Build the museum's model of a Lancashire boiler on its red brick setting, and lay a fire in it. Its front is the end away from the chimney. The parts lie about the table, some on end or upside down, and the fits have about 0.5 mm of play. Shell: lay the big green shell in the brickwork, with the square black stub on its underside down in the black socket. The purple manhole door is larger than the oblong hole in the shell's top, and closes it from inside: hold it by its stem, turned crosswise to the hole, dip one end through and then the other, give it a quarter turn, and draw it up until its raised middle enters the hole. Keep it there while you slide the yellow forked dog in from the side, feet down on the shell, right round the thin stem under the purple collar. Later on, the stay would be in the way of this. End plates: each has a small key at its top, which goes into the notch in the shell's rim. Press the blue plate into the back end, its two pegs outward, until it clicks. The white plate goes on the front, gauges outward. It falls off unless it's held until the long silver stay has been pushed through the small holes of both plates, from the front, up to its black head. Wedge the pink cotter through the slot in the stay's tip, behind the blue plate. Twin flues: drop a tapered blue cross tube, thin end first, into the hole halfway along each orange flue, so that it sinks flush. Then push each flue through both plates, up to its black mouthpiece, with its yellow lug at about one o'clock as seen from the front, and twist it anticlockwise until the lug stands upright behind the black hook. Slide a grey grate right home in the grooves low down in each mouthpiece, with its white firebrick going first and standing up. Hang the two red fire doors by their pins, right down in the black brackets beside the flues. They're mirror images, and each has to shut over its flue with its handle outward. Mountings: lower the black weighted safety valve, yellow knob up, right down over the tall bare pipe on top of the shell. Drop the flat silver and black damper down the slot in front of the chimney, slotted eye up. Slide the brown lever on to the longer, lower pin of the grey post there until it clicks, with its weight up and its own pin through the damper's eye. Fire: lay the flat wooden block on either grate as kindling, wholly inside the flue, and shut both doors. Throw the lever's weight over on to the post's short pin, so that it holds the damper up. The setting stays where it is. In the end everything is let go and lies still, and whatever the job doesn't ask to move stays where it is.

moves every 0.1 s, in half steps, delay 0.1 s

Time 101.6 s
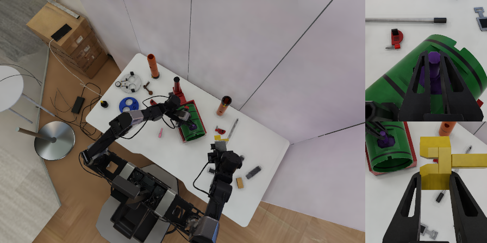C575 R542742285501563578599488509027 L516787317583540461457501410013

hold
L500496500
L500492500
L500490500
L500488500
L500486500
L500482500
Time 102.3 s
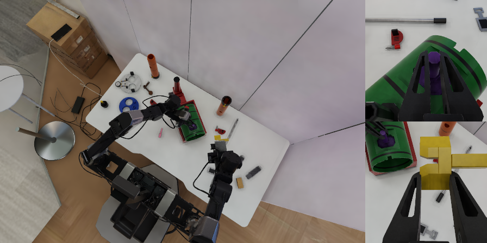C575 R542742285501563578599488509027 L516786317583540460457501410013

L500482500
L500484500
L500490500
L500490500
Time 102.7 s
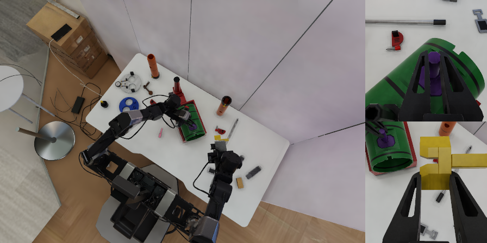C575 R542742285501563578599488509027 L516785317583540460457500410013

L500490500
L500488500
L501488502
L501490502
L500500500500500500490
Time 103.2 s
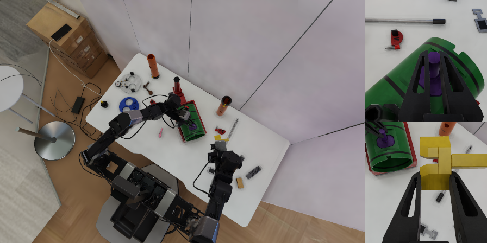C575 R542742285501563578599488509027 L516785317582541461457500410013

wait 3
L500498500
L500494500
L500494500
L500494500
L500494500
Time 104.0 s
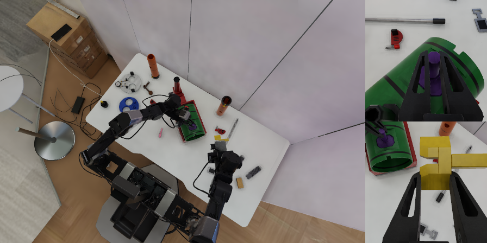C575 R542742285501563578599488509027 L516785317582541460457499410013

L500494500
L500494500
L500494500
L500496500
L500496500
L500496500
L500496500
L500496500
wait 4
R499518516498498501490
R499534533495496504490
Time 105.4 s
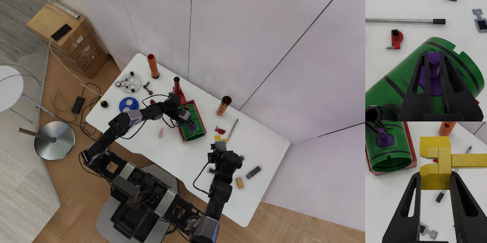C575 R542742286501563578599488509027 L516784317582541461457500410013

R494562556492492506490
R491580572492488506490
R484594579492486506490
R480606577489484506490
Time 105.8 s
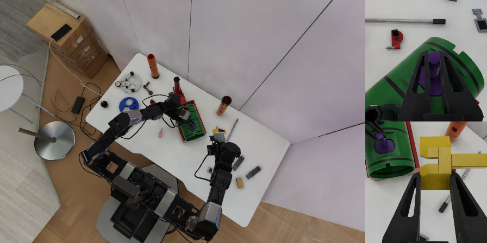C575 R541753297495565576599491514027 L516784317582541461457500410013

R472614573489484506490
R469616570491484504490
R458618558491484504490
R452620550489484506490
